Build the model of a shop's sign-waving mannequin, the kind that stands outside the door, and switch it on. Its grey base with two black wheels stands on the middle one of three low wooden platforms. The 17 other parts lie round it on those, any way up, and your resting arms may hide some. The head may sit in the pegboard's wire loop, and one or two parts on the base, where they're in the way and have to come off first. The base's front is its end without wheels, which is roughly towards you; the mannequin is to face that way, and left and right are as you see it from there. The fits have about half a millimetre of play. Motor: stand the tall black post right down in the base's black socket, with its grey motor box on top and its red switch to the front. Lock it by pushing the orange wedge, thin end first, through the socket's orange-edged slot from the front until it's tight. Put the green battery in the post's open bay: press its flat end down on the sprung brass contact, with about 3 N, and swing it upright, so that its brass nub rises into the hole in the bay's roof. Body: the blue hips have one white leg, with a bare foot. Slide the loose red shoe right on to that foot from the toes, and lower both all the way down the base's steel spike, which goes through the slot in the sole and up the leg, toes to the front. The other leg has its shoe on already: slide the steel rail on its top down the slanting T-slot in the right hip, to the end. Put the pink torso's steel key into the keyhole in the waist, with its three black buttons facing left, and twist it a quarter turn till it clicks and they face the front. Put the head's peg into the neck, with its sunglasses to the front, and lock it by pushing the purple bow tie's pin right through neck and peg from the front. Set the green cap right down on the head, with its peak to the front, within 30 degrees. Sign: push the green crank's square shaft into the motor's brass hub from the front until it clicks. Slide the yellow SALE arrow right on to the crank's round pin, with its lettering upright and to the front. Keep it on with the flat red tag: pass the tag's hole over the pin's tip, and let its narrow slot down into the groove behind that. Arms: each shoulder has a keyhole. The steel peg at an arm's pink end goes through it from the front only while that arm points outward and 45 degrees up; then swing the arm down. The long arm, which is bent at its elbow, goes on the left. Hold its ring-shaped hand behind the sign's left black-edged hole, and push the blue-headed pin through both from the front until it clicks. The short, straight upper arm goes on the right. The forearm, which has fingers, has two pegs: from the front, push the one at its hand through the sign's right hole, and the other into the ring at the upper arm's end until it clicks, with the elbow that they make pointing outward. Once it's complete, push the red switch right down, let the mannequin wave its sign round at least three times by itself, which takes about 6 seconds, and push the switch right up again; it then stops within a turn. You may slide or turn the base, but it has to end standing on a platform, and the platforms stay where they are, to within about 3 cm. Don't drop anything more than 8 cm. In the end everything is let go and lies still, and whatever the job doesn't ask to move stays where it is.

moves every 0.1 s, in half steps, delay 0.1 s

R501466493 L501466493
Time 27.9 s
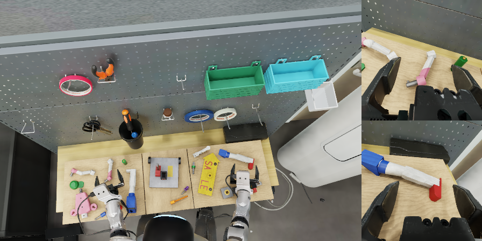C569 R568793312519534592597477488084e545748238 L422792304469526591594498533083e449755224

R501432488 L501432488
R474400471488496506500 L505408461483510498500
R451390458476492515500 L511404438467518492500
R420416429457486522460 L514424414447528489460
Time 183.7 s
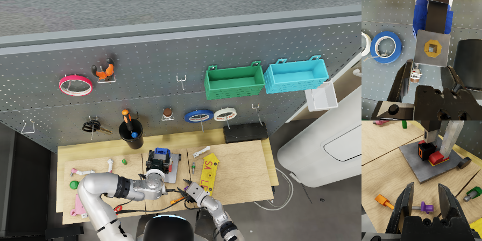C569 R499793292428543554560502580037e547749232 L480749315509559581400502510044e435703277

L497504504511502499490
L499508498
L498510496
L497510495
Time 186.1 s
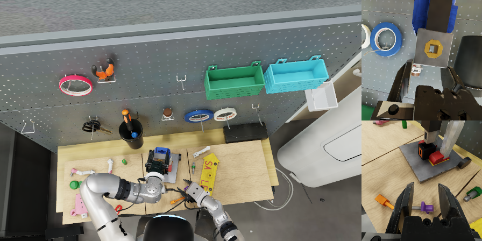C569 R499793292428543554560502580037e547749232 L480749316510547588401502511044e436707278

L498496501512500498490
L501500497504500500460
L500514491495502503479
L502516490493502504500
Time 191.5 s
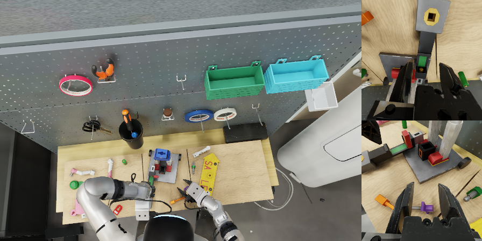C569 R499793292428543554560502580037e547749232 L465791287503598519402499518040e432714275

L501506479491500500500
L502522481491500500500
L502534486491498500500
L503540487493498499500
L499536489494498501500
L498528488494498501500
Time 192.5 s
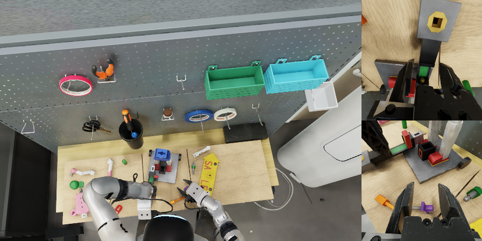C569 R499793292428543554560502580037e547749232 L466799288503598518401500516040e435718276

L498522483491500500500
L497518481491498500500
L497512481494500501500
L496510479494500501500
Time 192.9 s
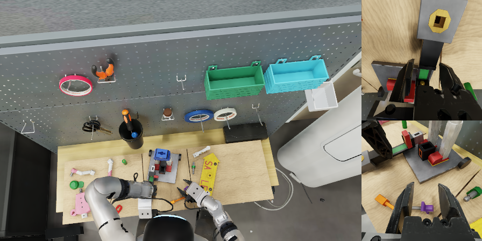C569 R499793292428543554560502580037e547749232 L466801288503598518401500516040e436719276

L498508479492500502500
L498508479491500500500
L498508479491500500500
L498508479493500499500
L496506479494500501500
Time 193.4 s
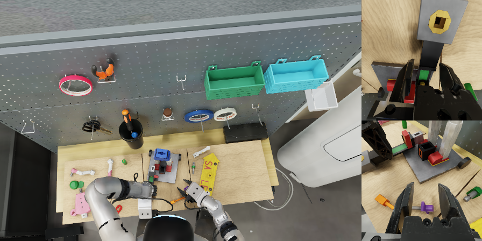C569 R499793292428543554560502580037e547749232 L466801288503598518401500516040e436720276

L496508479492500502500
L498506479492500502500
L496508479492500502500
L496506479492500502500
L497506481492500502500
L497506481494500501500
L497506481494500501500
L497506481494500501500
L498506479491500500500
L497510472492500502500
L496512466492500502500
L496510466494500501500
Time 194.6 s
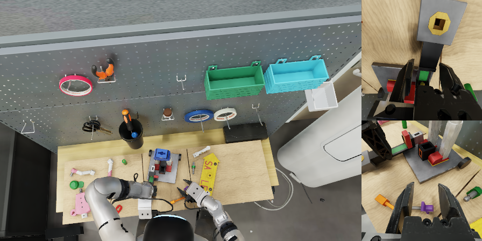C569 R499793292428543554560502580037e547749232 L466802287503598518401500516040e436720276

L497508472493500499500
L495506478493500499460
L496508479492500502460
L497508477492500502472
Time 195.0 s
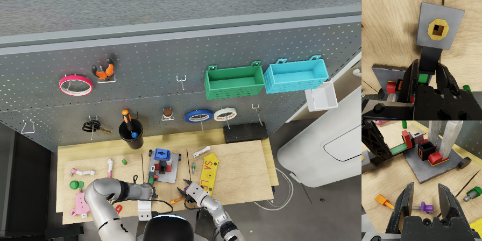C569 R499793292428543554560502580037e547749232 L466802287503598518401500516026e435720275

L498508479492500502474
L498508479492500502474
L497508477492500502474
L497500481492500502490
L499492485491500500490
L498476483491500500490
L501462479493500499490
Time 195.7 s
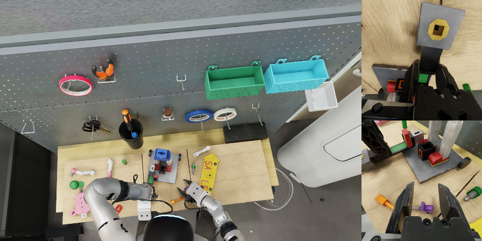C569 R499793292428543554560502580037e547749232 L465800287503598519401500517026e435718275

L500450469491500500490
L503446462491500500490
L502466465491500500490
L505486470490502498490
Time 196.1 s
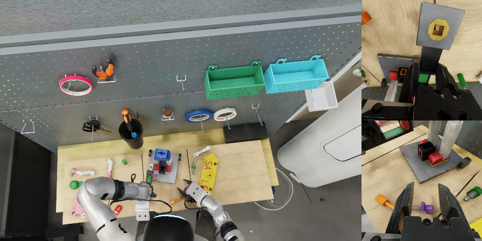C569 R499793292428543554560502580037e547749232 L465791286502598519401499516026e432713275

L502500478493500499490
L502502483493500499490
L502502483493500499490
L501502484493500499490
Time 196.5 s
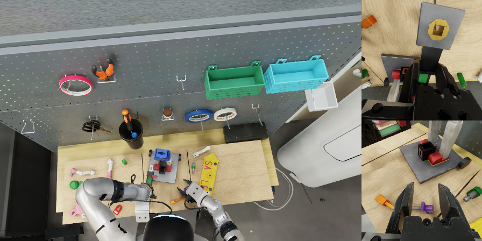C569 R499793292428543554560502580037e547749232 L465790285503598518401499517026e431713274

L501502484493500499490
L501502484493500499490
L501502484493500499490
L501502484493498499490
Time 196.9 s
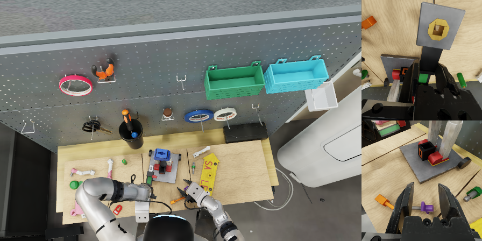C569 R499793292428543554560502580037e547749232 L465790285503598518401499517026e431713274

L502502486493498499490
L502504486493498499490
L502504486493500499490
R509492534500518500500 L516502483488486486490
R517482568501536502500 L529502478482474473490
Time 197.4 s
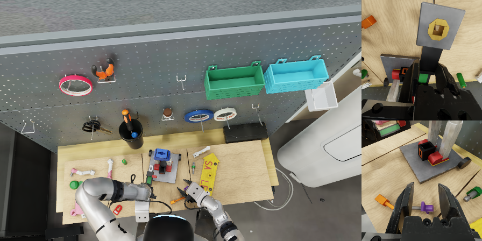C569 R499793293429543555562501579037e546749233 L465790285504598517401501516026e430713274

R522478586499544503500 L539498475473458460490
R523478580499542503500 L540494473465450455490
R517488550499526503500 L529484483465442450490
R509494522501514502500 L522474491469440449490
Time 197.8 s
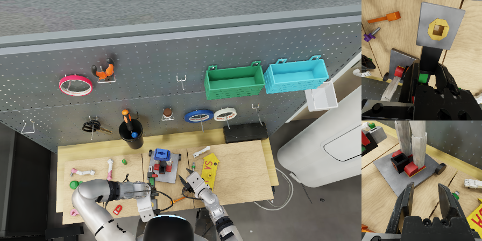C569 R502789305443543570578502563037e543750235 L471789283525597508404526487026e427713270

R504498507 L513466500472440445490
R500496504 L517462502474444441490
L522460504476448436490
L530458502479450432490
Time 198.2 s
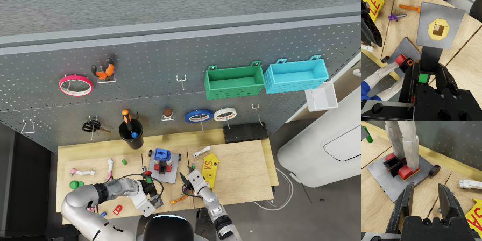C569 R502789306444542571579502561037e542750236 L472784285551586510427549453026e421711264

L538456503482452430490
L539456505483452428490
L533454512486452429490
L522452520488448429490
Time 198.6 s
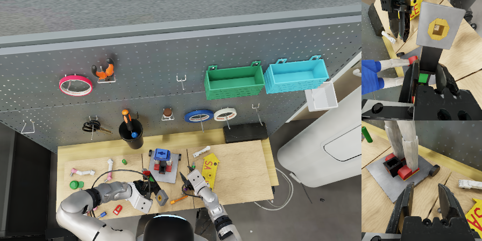C569 R502789306444542571579502561037e542750236 L477778286575562521465566433026e418713260

L512452528489446431490
L508454532490442433490
L505456536490442433490e499542480
L504460538490442433490e502548483
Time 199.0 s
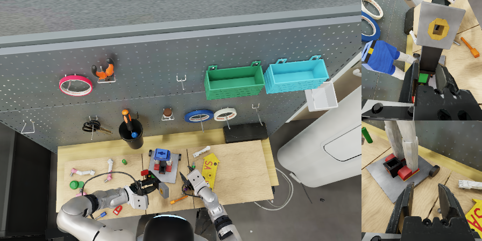C569 R502789306444542572579502561037e542750236 L478771291583534545512567427026e418719258

L506462542490442433490
L510462545490442433490
L501474538485440436490
L496482536480440436490
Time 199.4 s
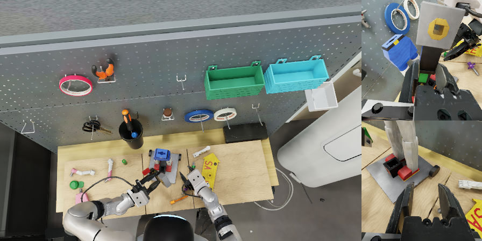C569 R502789306444542572579502561037e542750236 L480766298572508569557551435026e421728256

L490490537479438439490
L490496537479436441490
L493500539478434448490
L499502541475432452490
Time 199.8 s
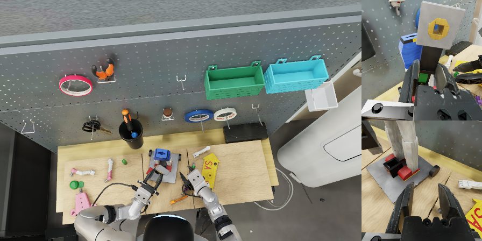C569 R502789306444542572579502561037e542750236 L480765305543496590588521458026e427738255

L500504534476442463490
L500506522478454471490
L496506509486474482490e520520490
L499506498490488489490e510512488
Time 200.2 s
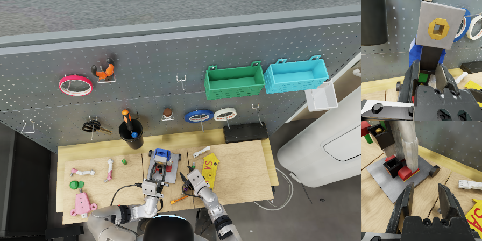C569 R502789306444542572579502561037e542750236 L480765311515500599599503485026e433744255

L500502496495496494490
L506500495496500493490
L506500495496500493490
L506500495496500493490
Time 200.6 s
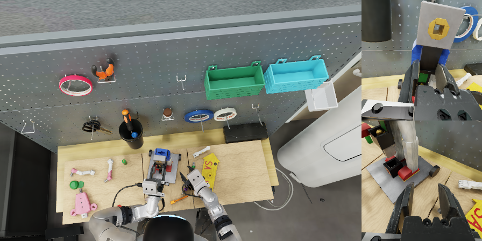C569 R502789306444542572579502561037e542750236 L479765311513501599599503487026e434745254

L505500493496500493490
L506500495496502493490
L508500494496502493490
L506500495496502493490
L506500495496500493490
L506500495496500493490
L505500493496500493490
L507502492495502491490
L509502491495502491490
L509504491494502489490
L509506491494500489490
L508508489494500489490
L506510490494500489490
L505510488494500489490
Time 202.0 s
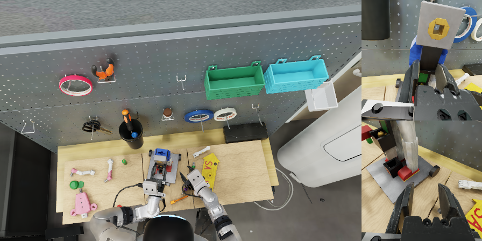C569 R502789306444542572579502561037e542750236 L480766311513501599599501487026e435745254

L508508489494500489490
L507508487494500489490
L506508490495500491490
L506506490495500491490
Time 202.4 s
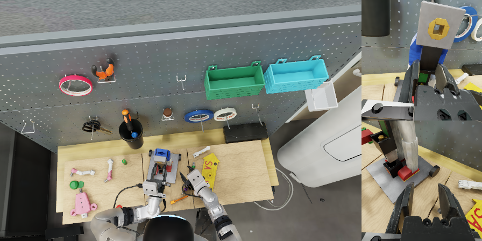C569 R502789306444542572579502561037e542750236 L480767310513502599599498488026e435746253

L506504490496502493490
L506504490496502493490
L506504490496502493490
L504504491496500493490
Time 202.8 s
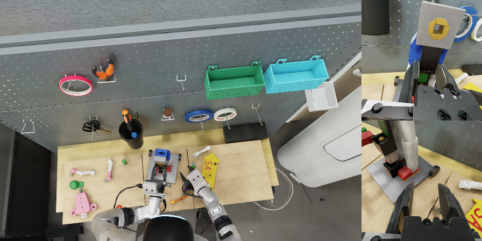C569 R502789306444542572579502561037e542750236 L480767310513502599599498487026e435746253

L506502490496502493490
L506502490496502493490
L506502490496502493490
L504502491496500493490
L504502491495500494490
L504502491495500494490
L506502490495502494490
L504504491496502493490
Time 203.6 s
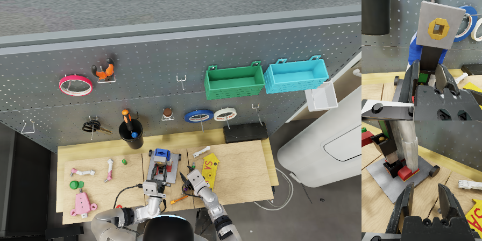C569 R502789306444542572579502561037e542750236 L480767310513502599599498487026e435746253

L504504491496500493490
L504504491496500493490
L506504490495500494490
L504504491495500494490
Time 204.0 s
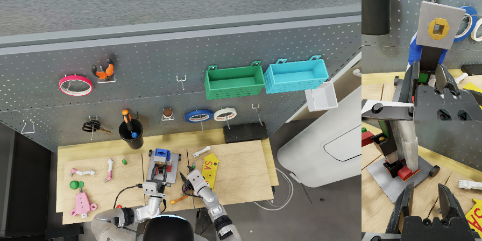C569 R502789306444542572579502561037e542750236 L480767310513502599599498487026e435746253

L504504491495500494490
L504502491496502493490
L504502491496502493490
L503508489495500494490
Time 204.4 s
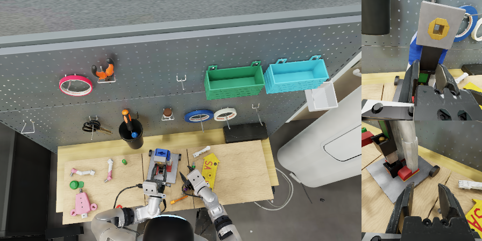C569 R502789306444542572579502561037e542750236 L480767310513502599599498487026e436746253

L503514489495500494490
L502516490495500494490
L504512491495500494490
L504508491496500493490
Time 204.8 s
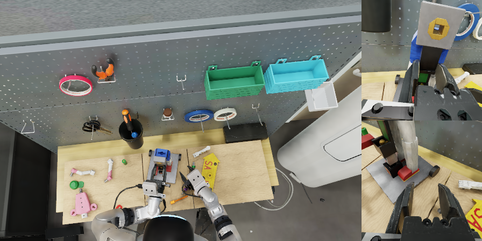C569 R502789306444542572579502561037e542750236 L480768310512502599599498488026e436747253

L506506490496500493490
L504504491496500493490
L506502490496502493490
L506502490496502493490
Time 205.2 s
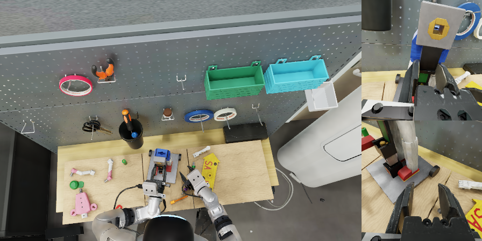C569 R502789306444542572579502561037e542750236 L480769310512502599599498488026e436747253

L506502490496502493490
L506502490496502493490
L506502490496502493490
L505502493495500496490
L505502493
L505502493
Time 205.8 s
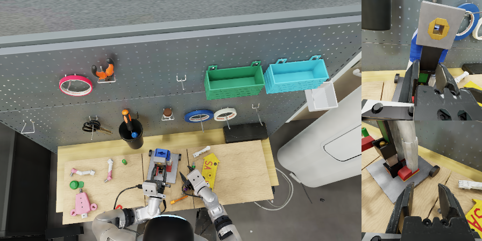C569 R502789306444542572579502561037e542750236 L480769310512502599599497488026e436747253

L503504494
L503502494
L503502494
L503502494
L503504494
L503504494
L502504495
L502504495
L502504495
L502504495
L503504496499500498490
L501502497
hold
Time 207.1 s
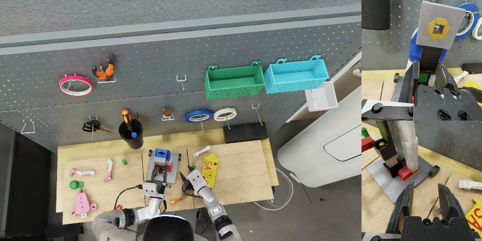C569 R502789306444542572579502561037e542750236 L480769309512503599599496488026e436747252

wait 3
L498500501501500502490
L497500504503500505490
L497500504
L500498504
L502496504
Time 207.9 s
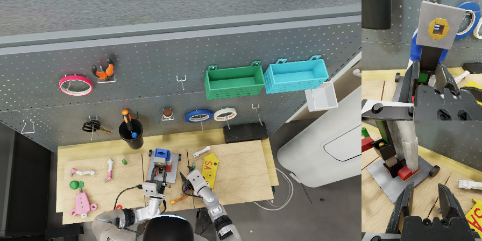C569 R502789306444542572579502561037e542750236 L480769310512503599599498488026e436747253

L502496504
hold
hold
hold
hold
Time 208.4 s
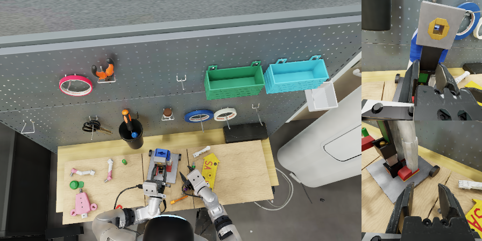C569 R502789306444542572579502561037e542750236 L480769310512502599599498488026e436747253

hold
hold
L500504500
L500508500
L502512499
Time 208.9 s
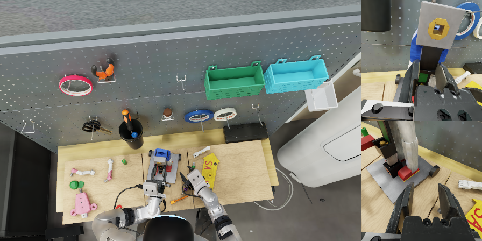C569 R502789306444542572579502561037e542750236 L479769310512502599599500488026e436747253

L504514498
L501512497
L500512496
L500512496
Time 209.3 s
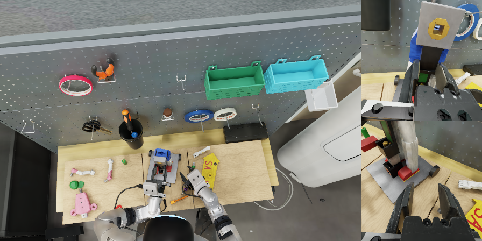C569 R502789306444542572579502561037e542750236 L480769311512500599599498488026e437748253

L500512496
L499512494
L500512496
L500512496
L499512494
L499512494
L499512494
L500512496
L500512496
L500512496
L498504496
L498494496
L498490492
L499484489
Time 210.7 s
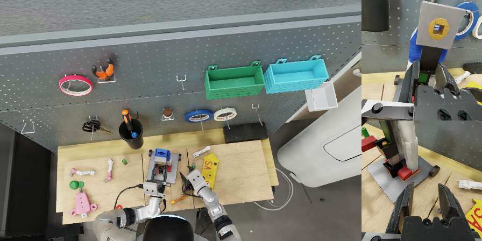C569 R502789306444542572579502561037e542750236 L480769310512502599599500488026e436747253

L500484487
L499486485
L499488485
L501490488
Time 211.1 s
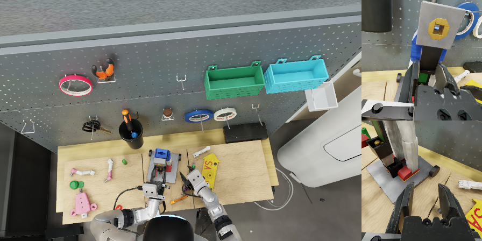C569 R502789306444542572579502561037e542750236 L479768308512503599599500488026e435746252

L502492495
L501494497
L502494499
L502494499
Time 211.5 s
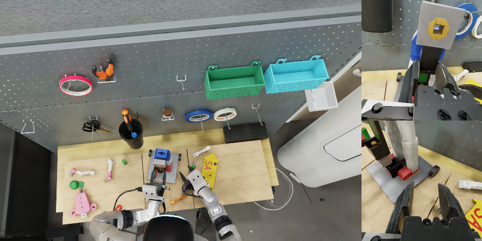C569 R502789306444542572579502561037e542750236 L479768307512503599599500488026e434746252

L502494499
L502494499
L502494499
L502494499
L502494499
L500496500
hold
Le497510472
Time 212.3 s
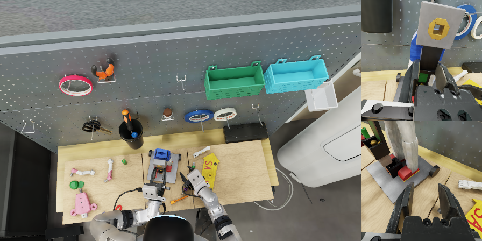C569 R502789306444542572579502561037e542750236 L480767307512502599599499488026e435747250

Le501520445
L498494505e508526428
L500482513e518524430
L497482513e525522431
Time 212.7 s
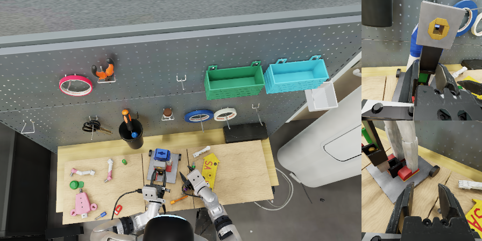C569 R502789306444542572579502561037e542750236 L480769306512505599599498488026e436750241

L497484513e533520433
L497486511e541516436
L497488508e550514440
L497490506
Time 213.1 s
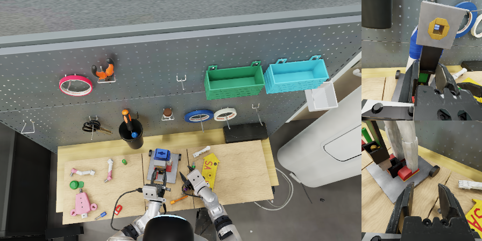C569 R502789306444542572579502561037e542750236 L480768306512504599599498488026e442753230

L498490505
L501492502
L504496498
L505494497
